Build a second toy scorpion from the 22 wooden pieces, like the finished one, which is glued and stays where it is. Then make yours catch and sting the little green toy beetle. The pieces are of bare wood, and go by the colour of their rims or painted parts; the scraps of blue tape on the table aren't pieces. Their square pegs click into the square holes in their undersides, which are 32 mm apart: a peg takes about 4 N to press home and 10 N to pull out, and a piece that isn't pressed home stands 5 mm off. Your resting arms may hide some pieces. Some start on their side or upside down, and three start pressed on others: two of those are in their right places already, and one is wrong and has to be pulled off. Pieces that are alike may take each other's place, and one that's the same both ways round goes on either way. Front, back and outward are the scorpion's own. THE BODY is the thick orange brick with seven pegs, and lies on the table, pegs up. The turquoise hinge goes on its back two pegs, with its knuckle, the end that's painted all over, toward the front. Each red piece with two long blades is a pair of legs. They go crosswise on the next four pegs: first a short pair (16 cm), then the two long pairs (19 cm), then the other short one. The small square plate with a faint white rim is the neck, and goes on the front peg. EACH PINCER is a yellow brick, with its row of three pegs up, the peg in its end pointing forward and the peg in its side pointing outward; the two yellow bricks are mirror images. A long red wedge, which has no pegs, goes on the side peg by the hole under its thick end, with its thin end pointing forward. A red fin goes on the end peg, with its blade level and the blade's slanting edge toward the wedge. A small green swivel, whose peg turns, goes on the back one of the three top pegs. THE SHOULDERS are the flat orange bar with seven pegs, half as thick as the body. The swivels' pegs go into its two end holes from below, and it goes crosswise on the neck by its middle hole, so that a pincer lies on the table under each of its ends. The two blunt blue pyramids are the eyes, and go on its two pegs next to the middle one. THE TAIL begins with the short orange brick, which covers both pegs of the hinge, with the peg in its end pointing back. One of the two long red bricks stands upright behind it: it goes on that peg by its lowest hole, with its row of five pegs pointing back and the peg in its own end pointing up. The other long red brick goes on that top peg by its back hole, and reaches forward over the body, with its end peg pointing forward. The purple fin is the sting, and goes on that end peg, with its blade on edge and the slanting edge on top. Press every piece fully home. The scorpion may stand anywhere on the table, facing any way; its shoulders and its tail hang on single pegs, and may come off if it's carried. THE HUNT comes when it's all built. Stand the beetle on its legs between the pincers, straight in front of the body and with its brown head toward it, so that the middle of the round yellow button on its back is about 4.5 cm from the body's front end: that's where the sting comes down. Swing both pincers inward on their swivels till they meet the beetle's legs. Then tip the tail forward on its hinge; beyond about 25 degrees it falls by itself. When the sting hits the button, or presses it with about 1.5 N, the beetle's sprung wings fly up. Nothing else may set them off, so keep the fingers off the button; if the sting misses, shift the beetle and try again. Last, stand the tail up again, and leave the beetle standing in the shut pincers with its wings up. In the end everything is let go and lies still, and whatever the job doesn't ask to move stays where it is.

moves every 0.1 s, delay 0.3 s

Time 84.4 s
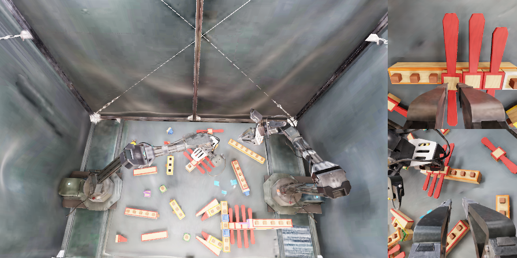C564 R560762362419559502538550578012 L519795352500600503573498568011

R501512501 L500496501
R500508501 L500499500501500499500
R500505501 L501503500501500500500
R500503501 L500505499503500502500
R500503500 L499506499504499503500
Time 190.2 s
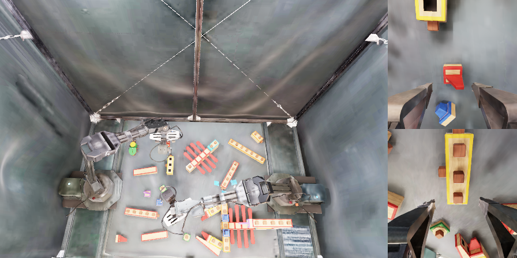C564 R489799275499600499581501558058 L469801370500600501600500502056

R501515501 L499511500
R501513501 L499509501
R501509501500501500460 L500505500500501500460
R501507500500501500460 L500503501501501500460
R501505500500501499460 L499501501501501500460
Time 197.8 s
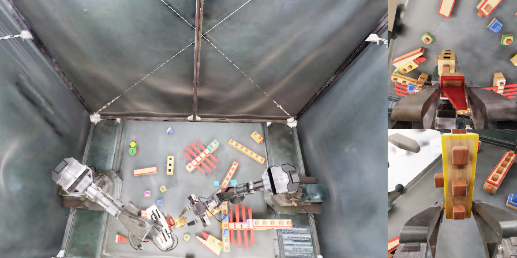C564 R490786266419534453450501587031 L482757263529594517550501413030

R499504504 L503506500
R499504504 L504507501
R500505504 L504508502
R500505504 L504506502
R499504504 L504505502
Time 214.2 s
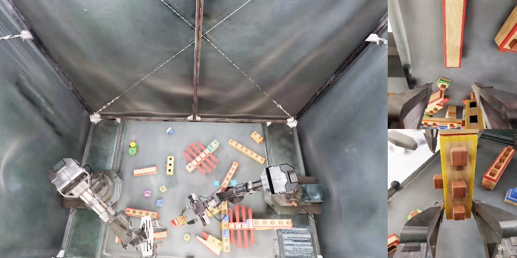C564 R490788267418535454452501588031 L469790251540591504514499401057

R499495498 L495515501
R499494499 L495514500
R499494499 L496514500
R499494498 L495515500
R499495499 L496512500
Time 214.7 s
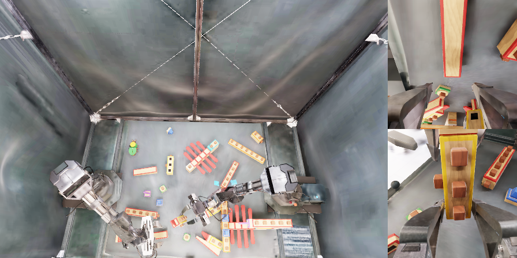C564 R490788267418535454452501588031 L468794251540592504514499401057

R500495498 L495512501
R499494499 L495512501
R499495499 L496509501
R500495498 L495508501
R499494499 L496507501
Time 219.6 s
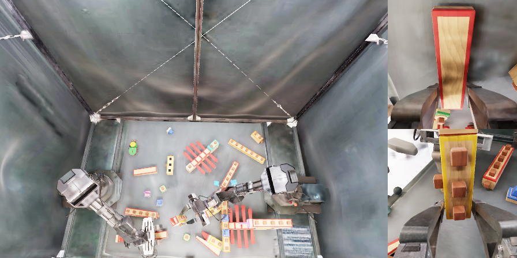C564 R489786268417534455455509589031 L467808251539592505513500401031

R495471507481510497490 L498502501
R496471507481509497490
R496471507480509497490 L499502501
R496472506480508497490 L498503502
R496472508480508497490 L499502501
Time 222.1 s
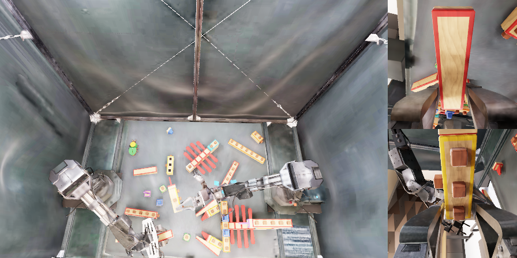C564 R486750277405505470501599514031 L476779251544589511533495406031

R502492504493501501490 L508462509492484497490
R501494504492501501490 L507463510491481497490
R501502504494501502490 L506462512490479497490
R501511503497501502490 L505464512489479497490
R500517502 L503465512489479498490
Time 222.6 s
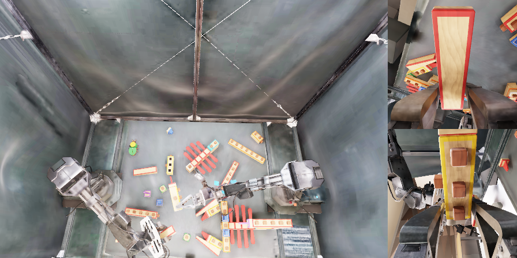C564 R486748278404502472502600501031 L479765253543589513553487416031

R500518501 L503465512489478498490
R500513501 L502470512489478498490
R500511501 L502473512489479498490
R499507499 L502477512489479498490
R499506501 L501477512489479498490
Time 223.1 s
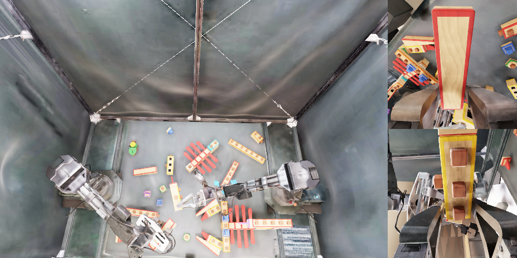C564 R487752279404499473500600495031 L480753258540591515576476440031

R500504500 L500478511489479498490
R500504500 L501478511489478499490
R500504500 L500480511489478499490
R500502500 L501481510489478499490
R500503500 L501484510489479499490
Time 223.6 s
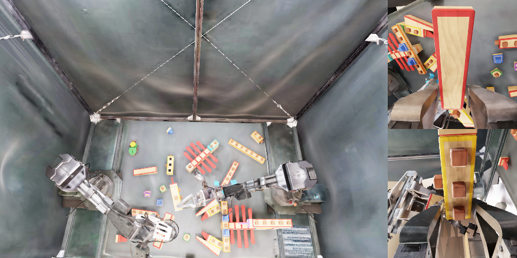C564 R487754279404499473500600495031 L480746263535592514591470471031

R500502500 L501485509489479499490
R500502500 L500487509490479499490
L500486509490479499490
R500503500 L501487508490479499490
R500502500 L501486509490478499490
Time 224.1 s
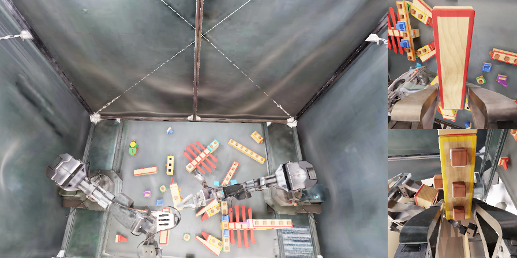C564 R487754279404499473500600495031 L479742267530595512595469506031

R500502500 L501487508490479499490
R499502500 L501488508490480499490
R500502500 L501490507491481499490
R500503499 L502491506492482499490
R500503500 L502491505493483499490
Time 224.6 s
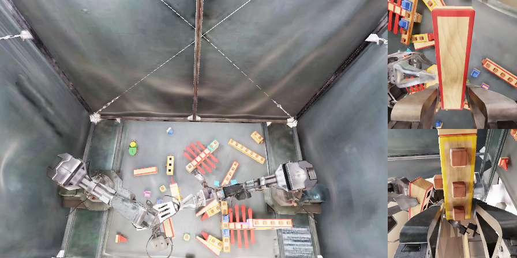C564 R487754279404499473500600495031 L479739270525596508588473539031

R500503500 L503492505493485500490
L503493505494486500490
L503496505495487500490
L503496504495488500490
L504496503495489500490
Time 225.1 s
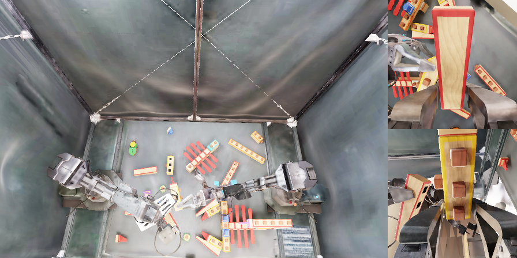C564 R487754279404499473500600496031 L478737273522597505575480563031

L504496502496491499490
L504496503497492499490
L504496503497493499490
L503496502497494499490
L504497502498495499490
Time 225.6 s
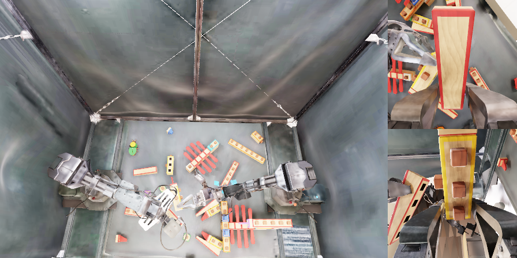C564 R487754279404499473500600496031 L478737274520598503564485576031

L503496502498496499490
L504495502498497499490
L504495501
L504496502
L504496501
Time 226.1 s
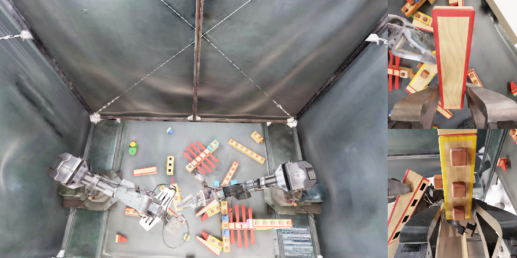C564 R487754279404499473500600496031 L478737275520598502560487579031

L504496501
L504496501
L503496501
L503496501
L503496502
L504496502
L503496501
L503496501
L503497501
L503496502
L504496501
L504496501
L503496501
L504496501
L503496501
L504496501
L503496501
L503496501
L503496501
L503496501
L503496501
L503495502499497498490
L503496502498496499490
L503496503497493499490
L504495504497490499490
L503495504496487500490
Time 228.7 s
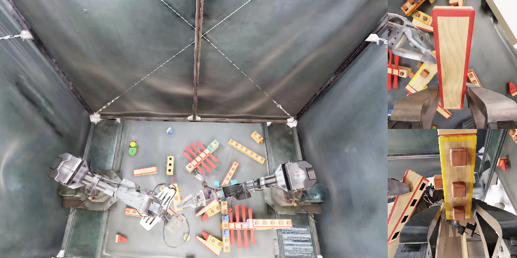C564 R487755279404499473500600496031 L478737275519598501558488580031

L504495504495485500490
L504495505493483501490
L505495506493481501490
L505496507492479501490
L505496506492478501490
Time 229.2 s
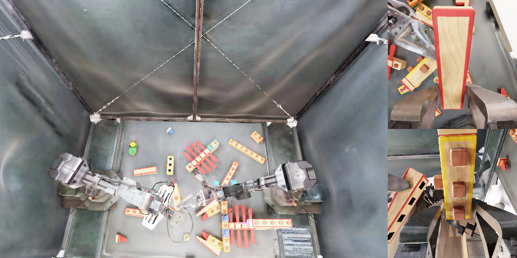C564 R487755279404499473500600496031 L478737276517599500544493590031

L505496506493478502490
L505496505493479502490
L505497506493479502490
L505496506493479502490
L505496506493478502490
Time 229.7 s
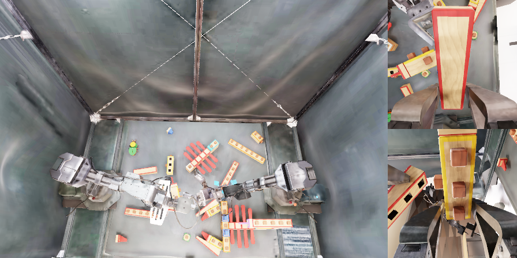C564 R487755279404499473500600496031 L479737278514599495513504599031

L505496506493478503490
L506495506493479502490
L505496506493479503490
L506495506493479503490
L506495506494478503490
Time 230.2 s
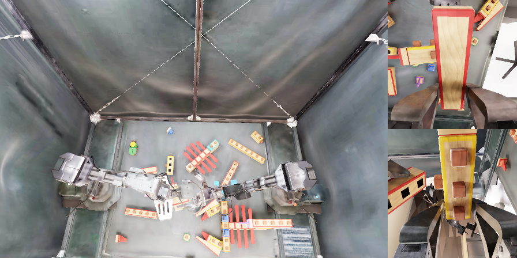C564 R487755279404499473500600496031 L479737280511599489479513597031

L506495506494478503490
L505495506494479503490
L505495507493479503490
L506495508494479503490
L507494507494479503490
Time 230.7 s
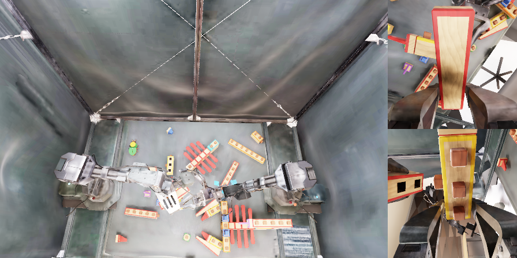C564 R487755279404499473500600496031 L480737282509598484447519583031

L506495507494479504490
L506494507494479504490
L506494507494479504490
L506494507494479504490
L505494507493479504490
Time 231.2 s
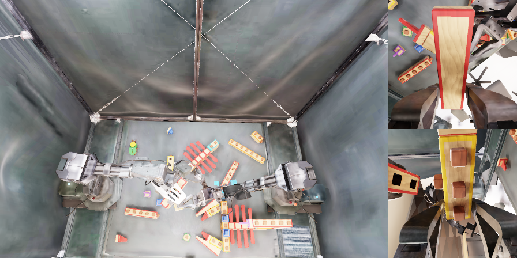C564 R487755279404499473500600496031 L480736284508597478422520559031

L506495508494479505490
L506495508494479505490
L506495507494480505490
L506495508494481505490
L505496507495482505490
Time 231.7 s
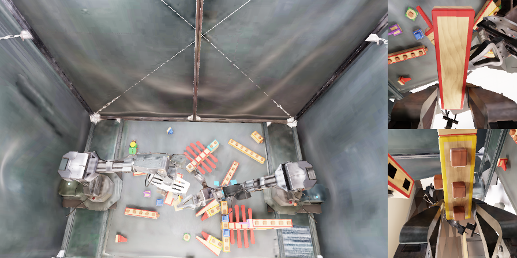C564 R487755279404499473500600496031 L481736287507596472406516529031

L505496508495483504490
L505498507495484504490
L505498507495485503490
L504500506496487504490
L503501506496487504490
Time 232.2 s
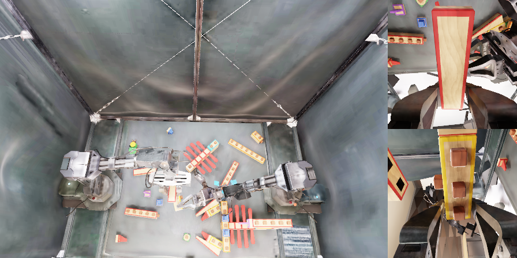C564 R487755279404499473500600496031 L483735289508594466400507498031

L503504505497489503490
L502507506497490503490
L502511505498493502490
L500512503498495501490
L500510503499497500490
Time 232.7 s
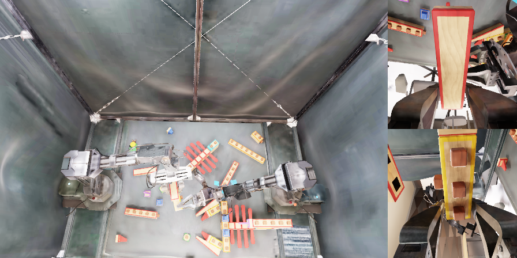C564 R487755279404499473500600496031 L484736290509593463402502481031

L500505502
L500502502
L499503503
L499504502
L499502502
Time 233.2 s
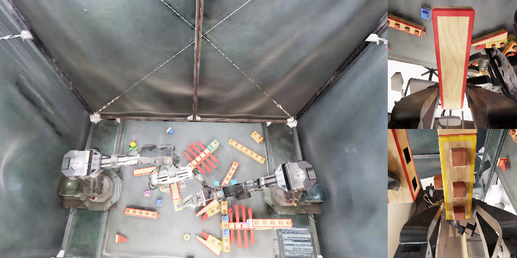C564 R487755279404499473500600496031 L484741290508592462403499476031

L499501502
L499501503
L499499502
L499498502
L499496502
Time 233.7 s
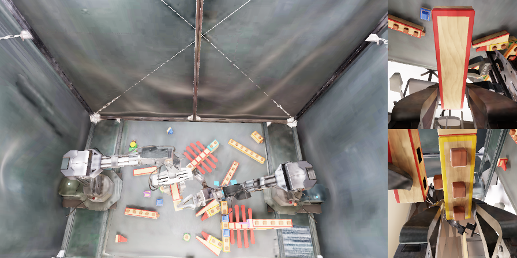C564 R487755279404499473500600496031 L484744290508592462403498475031

L499496503
L499496502
L500495502
L499495502
L499495503
L499495503
L499495502
L499495503
L500497502
L500498501
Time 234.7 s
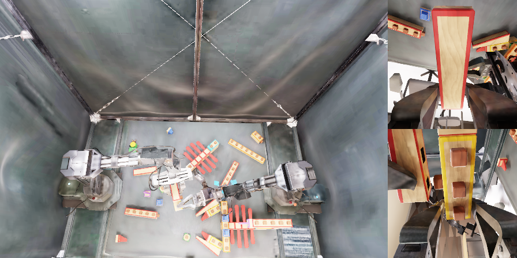C564 R487755279404499473500600496031 L484745290508592462403498475031

hold
L500498501
hold
L500498501
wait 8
L500501500
L501503499
L500504498500501501490
L500504498
L500506498500501502490
L500507498
L500507498
